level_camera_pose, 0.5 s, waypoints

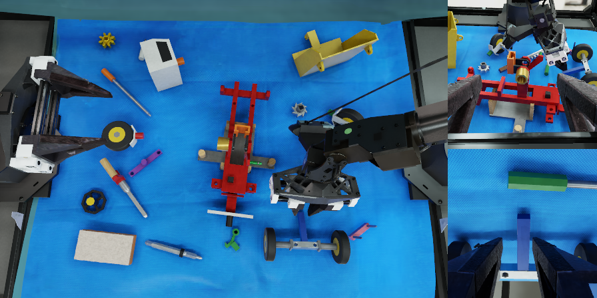R 163 619 22, -4 92 -40, 100 2 -4, 25. L -165 394 138, 100 6 0, 1 -5 -100, 63. Camera 657, 1 97 23, 100 -1 0
R541655255496592460600502496025 L459599285600506500501495400063

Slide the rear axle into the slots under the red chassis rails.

R542661254498592460600500496024
